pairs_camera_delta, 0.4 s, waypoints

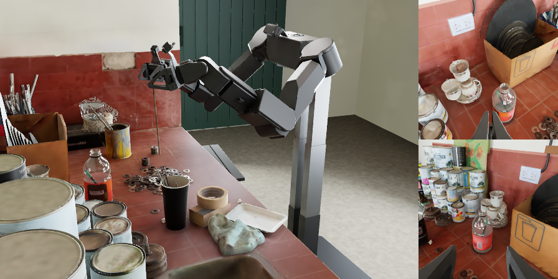R -252 -247 1873, -40 40 -83, -92 -14 37, 46. L -176 -168 1448, -93 27 25, 17 -28 95, 3. Base. Camera 792, 0 -94 -34

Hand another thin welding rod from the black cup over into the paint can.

R: position x=+88 y=+22 z=-91 rotation rx=-4.1 ry=-12.3 rz=-3.4 grip=+1 | L: position x=+14 y=-46 z=+150 rotation rx=+4.3 ry=+18.4 rz=+10.5 grip=-3 | base forward=+0 left=+0 turn_left=+0.0
